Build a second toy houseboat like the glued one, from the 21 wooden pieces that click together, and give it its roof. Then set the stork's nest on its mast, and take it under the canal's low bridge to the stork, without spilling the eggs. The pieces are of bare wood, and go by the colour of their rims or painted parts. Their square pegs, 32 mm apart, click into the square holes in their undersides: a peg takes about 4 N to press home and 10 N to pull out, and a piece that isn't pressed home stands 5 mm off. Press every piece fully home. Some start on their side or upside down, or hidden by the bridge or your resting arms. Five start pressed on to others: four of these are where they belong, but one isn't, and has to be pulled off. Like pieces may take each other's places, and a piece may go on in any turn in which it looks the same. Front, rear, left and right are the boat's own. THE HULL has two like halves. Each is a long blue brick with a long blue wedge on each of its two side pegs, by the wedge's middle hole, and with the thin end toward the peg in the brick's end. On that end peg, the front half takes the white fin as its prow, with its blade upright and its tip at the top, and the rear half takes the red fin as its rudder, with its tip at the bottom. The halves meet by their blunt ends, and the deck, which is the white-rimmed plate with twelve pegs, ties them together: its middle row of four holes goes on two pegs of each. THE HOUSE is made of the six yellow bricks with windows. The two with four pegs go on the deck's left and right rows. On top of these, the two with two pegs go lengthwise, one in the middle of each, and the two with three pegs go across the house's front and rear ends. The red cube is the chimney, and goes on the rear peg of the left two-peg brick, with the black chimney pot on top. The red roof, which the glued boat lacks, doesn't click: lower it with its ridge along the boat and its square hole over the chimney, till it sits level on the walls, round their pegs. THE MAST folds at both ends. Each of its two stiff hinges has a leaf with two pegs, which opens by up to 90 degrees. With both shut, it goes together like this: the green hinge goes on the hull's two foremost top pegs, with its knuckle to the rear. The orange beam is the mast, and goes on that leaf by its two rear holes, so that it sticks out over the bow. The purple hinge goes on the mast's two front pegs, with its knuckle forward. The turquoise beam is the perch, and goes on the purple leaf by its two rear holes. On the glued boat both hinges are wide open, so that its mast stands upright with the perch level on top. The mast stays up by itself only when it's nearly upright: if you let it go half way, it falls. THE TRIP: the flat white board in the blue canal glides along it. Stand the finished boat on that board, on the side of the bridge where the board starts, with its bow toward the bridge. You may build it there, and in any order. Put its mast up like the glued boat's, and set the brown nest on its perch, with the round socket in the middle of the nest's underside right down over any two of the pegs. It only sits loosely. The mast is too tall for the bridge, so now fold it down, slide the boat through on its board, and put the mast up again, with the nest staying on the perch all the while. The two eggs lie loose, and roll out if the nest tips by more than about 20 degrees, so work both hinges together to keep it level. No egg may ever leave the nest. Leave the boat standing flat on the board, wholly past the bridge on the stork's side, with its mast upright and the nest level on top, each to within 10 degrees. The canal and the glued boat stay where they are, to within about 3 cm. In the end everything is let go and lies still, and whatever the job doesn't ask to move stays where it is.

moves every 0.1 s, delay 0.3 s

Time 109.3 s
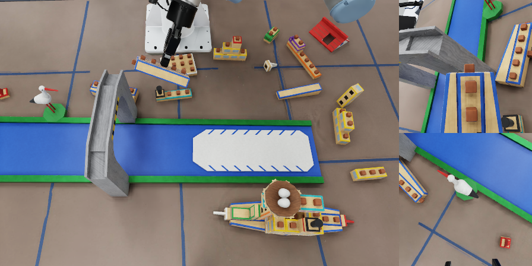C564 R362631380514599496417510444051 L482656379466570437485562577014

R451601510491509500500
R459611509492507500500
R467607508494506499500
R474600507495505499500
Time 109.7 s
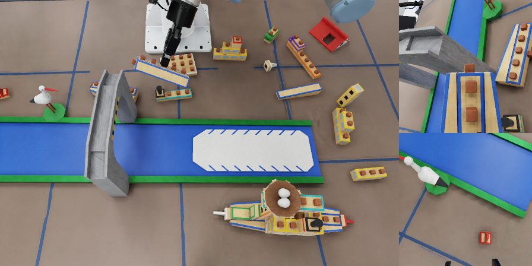C564 R346647382513598484412504452051 L482656379466570437485562577014

R482579505496504499500
R487560503497503499500
R492539502
R495523501
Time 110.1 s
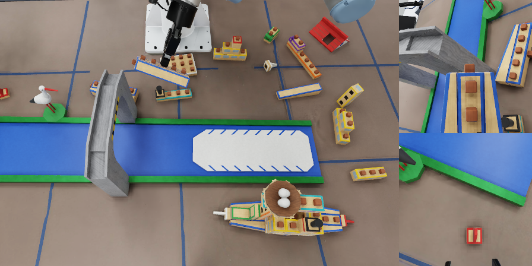C564 R337673384511597478410501456051 L482656379466570437485562577014

R497512501
R499505501
R499502500
hold
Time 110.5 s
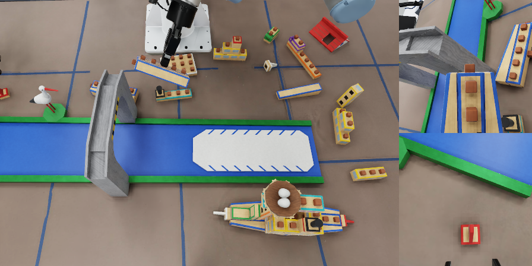C564 R335684384512596476409501458051 L482656379466570437485562577014

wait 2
R502503496500500500506
R504507491500500500506
R508516482500500500506
R511525474500500500506
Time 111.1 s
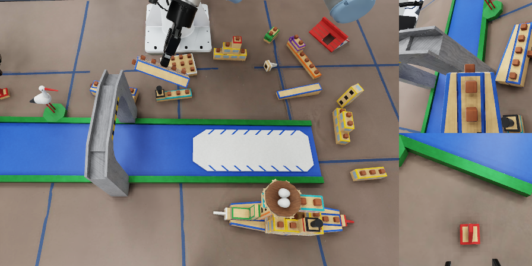C564 R335686384512596476409501458051 L482656379466570437485562577014

R510531474
R509535477
R507531483
R505526488
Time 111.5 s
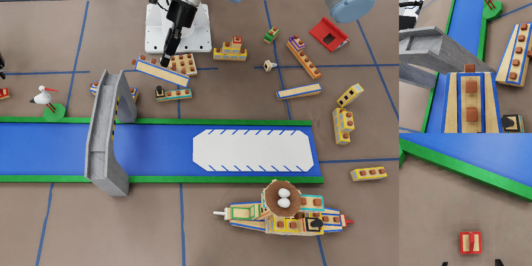C564 R336689381512596476409501458057 L482656379466570437485562577014

R503518493
R501511496
R500506499
R500503500
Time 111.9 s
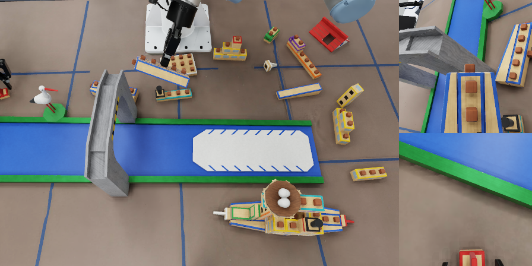C564 R338696376512596476409501458057 L482656379466570437485562577014

hold
hold
hold
hold
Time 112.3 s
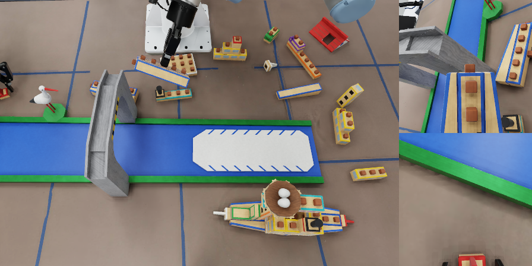C564 R339698375512596476409501458057 L482656379466570437485562577014

R500500500500500500460
R500500500500500500460
R500500500500500500460
hold
R500500500500500500460
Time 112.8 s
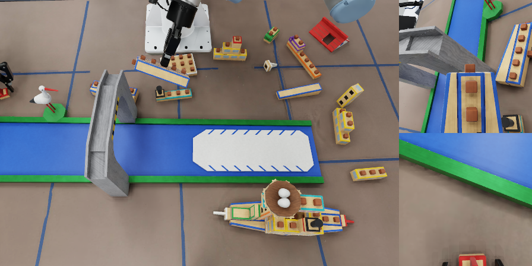C564 R339698375512596476409501458057 L482656379466570437485562577014

R500500500500500500469
R500500500500500500469
R500500500500500500469
R500495500
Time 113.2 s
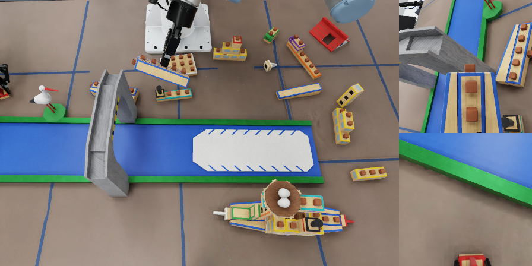C564 R339698375512596476409501458031 L482656379466570437485562577014

R500491500
R500480500
R498470500
R498469500
R498471500
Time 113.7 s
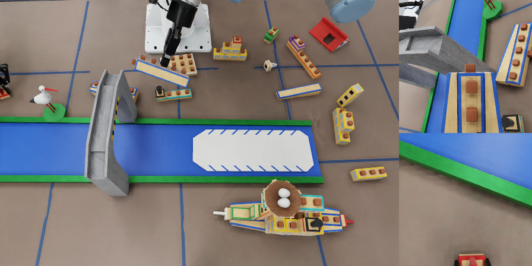C564 R339698375512596476409501458031 L482656379466570437485562577014

R498479501
R499486501
R499492501
R499496501
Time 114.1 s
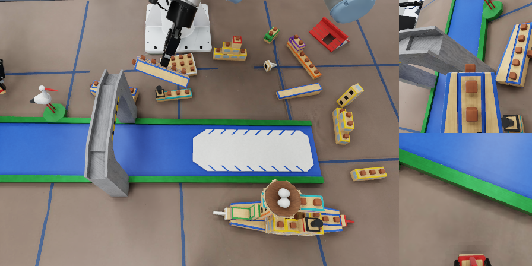C564 R339690375512596476409501458031 L482656379466570437485562577014

R499498501
R498499501
hold
hold
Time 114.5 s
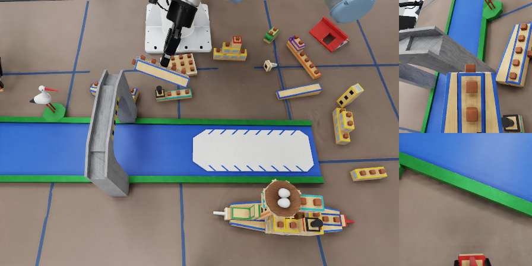C564 R339689375512596476409501458031 L482656379466570437485562577014

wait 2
R505497500501502498490 L498498499498500500490
R512494500502504496490 L496497498496500501490
R531486500505510491490 L491493496491501502490
R548480500507514486490 L487491495487502502490
R573470500510521478490 L486491495487502502490
R592462501513527472490 L487491495487502502490
R607455501515531467490 L491494497491502502490
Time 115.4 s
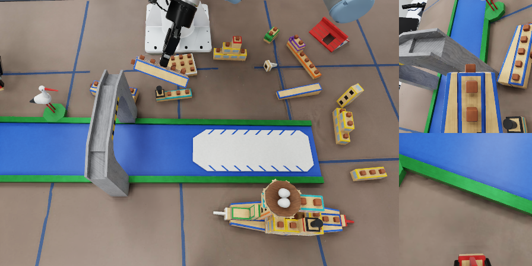C564 R341687376514596477408504461031 L481655378465567435485565575014

R617449501517534464490 L494496499494501501490
R622447501518535463490 L497498500497501501490
R624445501518536462490
R626444502519536461490
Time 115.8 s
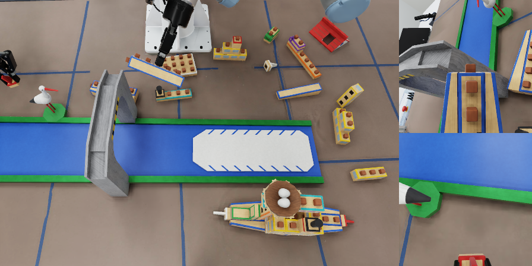C564 R361679376530594482405527482031 L478653377463560429485572568014

R626444502519536461490
R626443501519537460490
R626443501519537460490
R623444501518536461490
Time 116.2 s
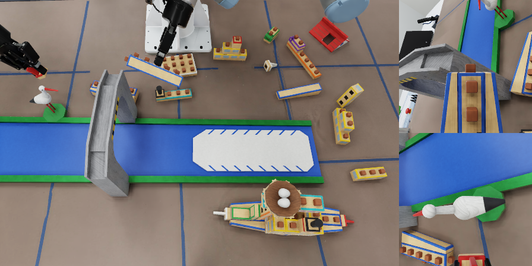C564 R390667377552583483418555515031 L478652377462558428485573567014

R620445501518535462490
R609456500515529468490
R598468499513524474490
R576482498509516482490
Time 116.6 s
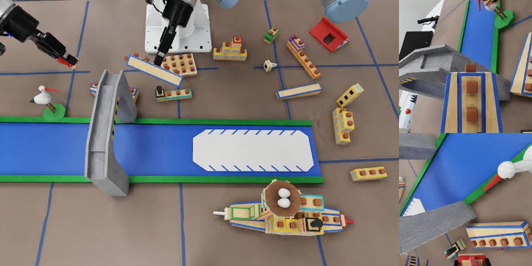C564 R420654377570567475448572546031 L478652377462558428485573567013

R558492497506510489490
R538497498503506493490
R523501498502503497490
R513501499
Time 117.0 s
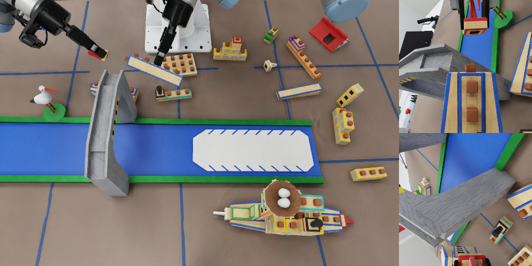C564 R443645377578553466476574562031 L478652377462558428485573567013

R507501500
R504501500
R502501500
hold
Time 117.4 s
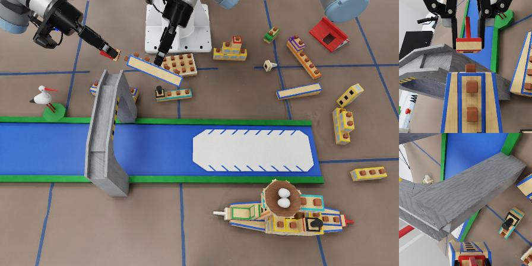C564 R450645376579551465481574565031 L478652377462558428485573567013

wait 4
R504502501500500499490
R506503501501500498490
R509504501501500497490
R511505501501499496490
R510504500501499497490
R509504500
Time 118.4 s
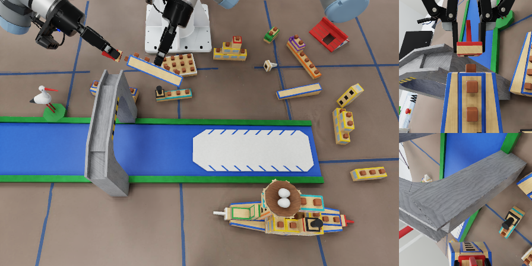C564 R451646377579550465482574565031 L478652377462558428485573567014

R507502500
R505501499
R503501499
R502500500
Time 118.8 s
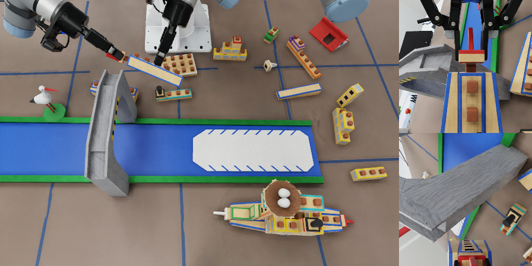C564 R454647377580549466483573566031 L478652377462558428485573567014

hold
hold
hold
R501500500500501500490
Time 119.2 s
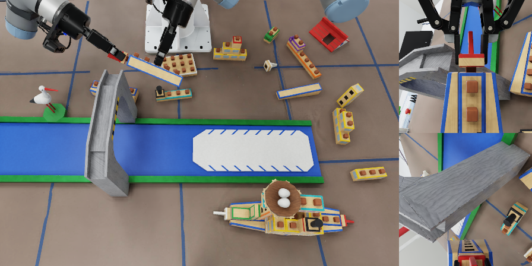C564 R455647377581549466484573566031 L478652377462558428485573567014

R502501500500502501490
R504501499
R506502499
R507502499
R507502499
R506502499
R504502500
